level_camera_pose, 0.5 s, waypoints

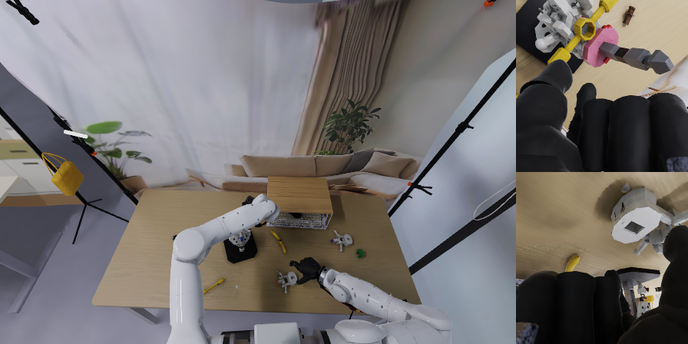R 217 1200 411, -59 79 -17, 30 2 -95, 66, tips -21 -106 214, -4 -186 210, -20 -127 106, -7 -125 94, 13 -116 90. L -26 996 602, -18 94 -29, -28 24 93, 21, tips -13 138 205, 3 162 198, -19 130 105, -5 128 94, 12 123 87. Camera 1270, 1 74 67, 100 -1 0
R554800353441579483530502405066t500500500i500500500m500500500r500500500l500500500 L493749401482594471472524593021t500500500i500500500m500500500r500500500l500500500

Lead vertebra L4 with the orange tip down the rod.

R553815351441579482529500404069 L493749401482594471472524593024
